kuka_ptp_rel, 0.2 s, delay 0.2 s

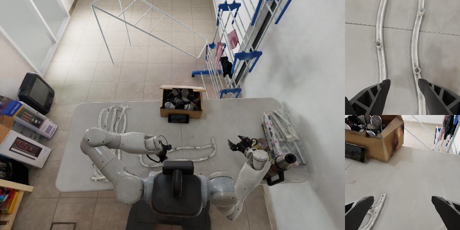R joints -104 -73 139 -113 -12 37 77, 358 -407 176, 77 31 -56, 37 -93 -1, 82. L joints 165 44 -137 -128 -79 38 3, 273 58 102, 5 -34 -94, -99 -17 1, 41. Camera -118 38 1333, 50 -2 -87, 0 -100 2

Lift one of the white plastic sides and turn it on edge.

L: PTP_REL {A1 2.21, A2 5.40, A3 -1.30, A4 2.64, A5 -1.32, A6 -0.06, A7 1.45}
L: GRIP(39.8)
